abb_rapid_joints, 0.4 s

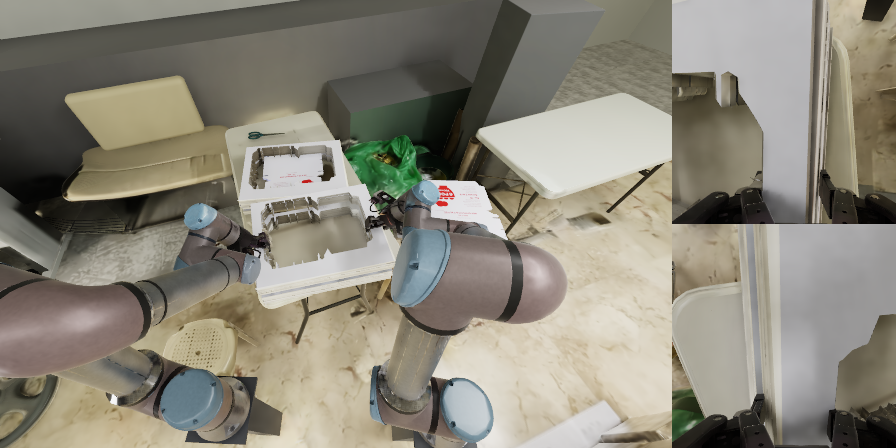R joints 81 -75 118 -144 -64 -16, 576 -142 101, 24 41 -88, -23 91 36, 53. L joints 77 -87 134 -154 -103 -30, 470 267 98, 24 -30 -92, -23 91 -35, 52. Camera -74 -39 958, 62 4 -79, 3 -100 -2
T_ROB_R: MoveAbsJ [80.7,-74.8,117.6,-143.8,-63.8,-16.3], vmax, fine, tool0;
T_ROB_R: g_MoveTo 53.2;
T_ROB_L: MoveAbsJ [76.8,-87.3,133.8,-154.4,-103.5,-30.3], vmax, fine, tool0;
T_ROB_L: g_MoveTo 51.8;

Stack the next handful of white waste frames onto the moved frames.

T_ROB_R: MoveAbsJ [80.6,-73.7,118.0,-145.2,-63.7,-16.4], vmax, fine, tool0;
T_ROB_R: g_MoveTo 12.9;
T_ROB_L: MoveAbsJ [76.7,-86.2,134.4,-156.6,-103.7,-30.4], vmax, fine, tool0;
T_ROB_L: g_MoveTo 12.4;
